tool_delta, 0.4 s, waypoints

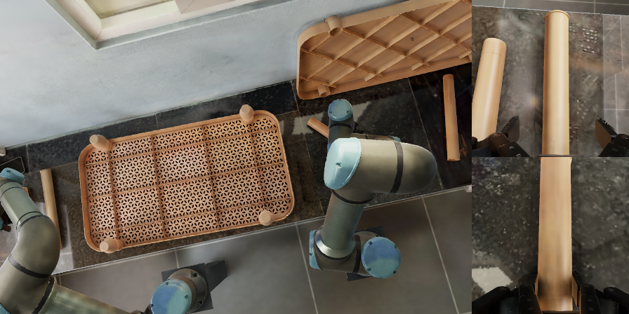R 271 1524 326, 22 96 -17, -59 -1 -80, 41. L -1029 1478 13, 8 96 -27, -96 0 -27, 87. Camera 1546, -11 98 18, 99 11 0

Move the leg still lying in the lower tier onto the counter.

R500499488500500500547 L500500500500500500501
